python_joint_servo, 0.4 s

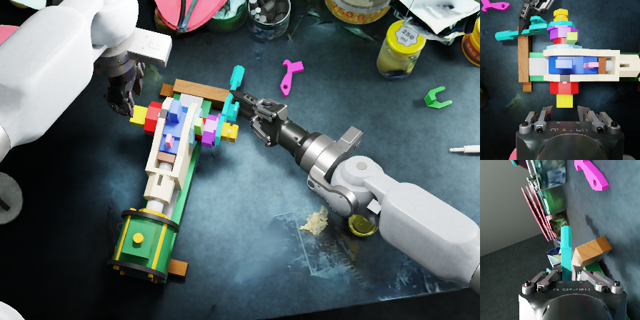R joints -49 54 -21 80 147 -6 -10, 591 -76 81, 80 57 -20, -35 18 -92, 18. L joints -33 -71 96 -64 -31 11 69, 579 104 177, -3 -1 -100, -89 45 2, 43. Camera 91 33 1278, 30 -7 -95, -23 -97 0
right.servo_j([-0.861, 0.944, -0.372, 1.400, 2.571, -0.108, -0.168])
right.gripper.move(0.018)
left.servo_j([-0.582, -1.248, 1.675, -1.110, -0.539, 0.199, 1.198])
left.gripper.move(0.043)

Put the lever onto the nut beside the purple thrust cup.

right.servo_j([-0.871, 0.943, -0.348, 1.418, 2.611, -0.108, -0.105])
right.gripper.move(0.033)
